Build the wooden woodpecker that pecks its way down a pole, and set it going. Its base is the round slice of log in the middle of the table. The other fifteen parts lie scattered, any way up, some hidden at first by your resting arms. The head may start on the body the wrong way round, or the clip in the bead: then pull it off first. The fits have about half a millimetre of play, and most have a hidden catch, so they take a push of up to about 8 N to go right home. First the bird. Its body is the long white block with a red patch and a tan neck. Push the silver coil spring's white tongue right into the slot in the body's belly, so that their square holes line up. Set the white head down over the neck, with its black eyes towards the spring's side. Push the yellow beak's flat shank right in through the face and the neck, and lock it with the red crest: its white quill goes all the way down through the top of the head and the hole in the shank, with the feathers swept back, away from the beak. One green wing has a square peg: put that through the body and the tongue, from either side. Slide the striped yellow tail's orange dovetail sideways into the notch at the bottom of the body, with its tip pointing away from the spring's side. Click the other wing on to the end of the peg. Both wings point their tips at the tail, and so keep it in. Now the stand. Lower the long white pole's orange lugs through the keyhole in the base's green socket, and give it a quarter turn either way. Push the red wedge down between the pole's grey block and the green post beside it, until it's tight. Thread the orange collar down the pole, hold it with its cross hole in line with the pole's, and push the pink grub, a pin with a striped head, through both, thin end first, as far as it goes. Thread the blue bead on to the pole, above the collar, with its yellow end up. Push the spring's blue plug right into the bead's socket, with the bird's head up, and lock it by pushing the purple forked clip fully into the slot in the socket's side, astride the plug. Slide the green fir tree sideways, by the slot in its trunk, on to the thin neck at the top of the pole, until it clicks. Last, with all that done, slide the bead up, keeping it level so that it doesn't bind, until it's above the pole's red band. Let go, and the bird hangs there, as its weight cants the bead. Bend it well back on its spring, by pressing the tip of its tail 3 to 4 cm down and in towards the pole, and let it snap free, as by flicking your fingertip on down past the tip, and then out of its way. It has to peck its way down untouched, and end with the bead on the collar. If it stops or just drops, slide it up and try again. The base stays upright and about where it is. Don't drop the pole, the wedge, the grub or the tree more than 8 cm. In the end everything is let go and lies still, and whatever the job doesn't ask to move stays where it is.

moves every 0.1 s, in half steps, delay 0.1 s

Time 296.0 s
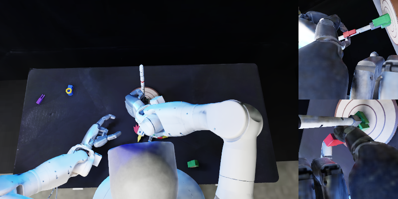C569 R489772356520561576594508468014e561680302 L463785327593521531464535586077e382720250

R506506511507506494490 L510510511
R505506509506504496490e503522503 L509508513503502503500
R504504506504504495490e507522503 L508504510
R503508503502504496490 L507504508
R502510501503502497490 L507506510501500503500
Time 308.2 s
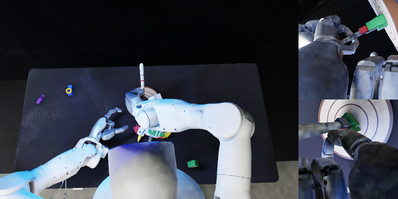C569 R490783359528571565592501460000e560692304 L469790335591526531463525589078e388730253

R498510499
R500508500
R500508500
R498508499
R498506499
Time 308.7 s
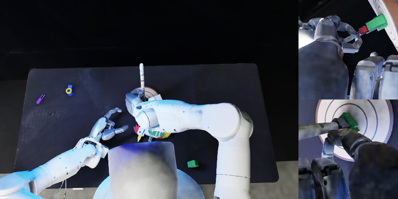C569 R490785359528571565592501460000e560693304 L469790335591526531463525589078e388730253

R500504500
R500506500
R500506500
R498506499
R498508499
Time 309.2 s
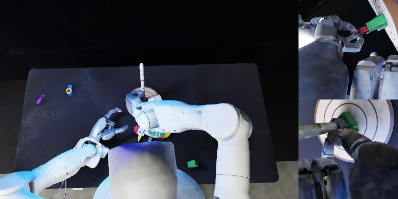C569 R489786359528571565592501460000e559694304 L469790335591526531463525589078e388730253

R501508498
R502510496
R502512496
R502512496
R502512496
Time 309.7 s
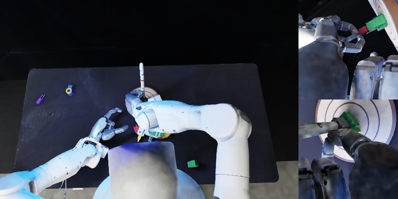C569 R489787359527570566592502460000e559695304 L469790335591526531463525589078e388730253

R502512496
R502512496
R502512496
R502512496
R502512496
R502512496
R502512496
R502512496
R502512496
R502512496
R502512496
R502512496
R502514496
R502518496
R502518496
R502516496
R500500500500500500500
R500500500
R503498503
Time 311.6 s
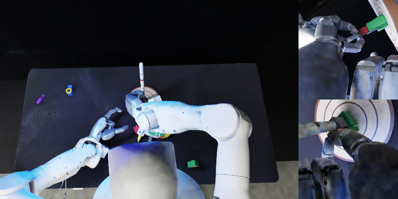C569 R489787359527570566592503460000e559694304 L469790335591526531463525589078e388730253

R500494500
hold
hold
R500488500
R500476500
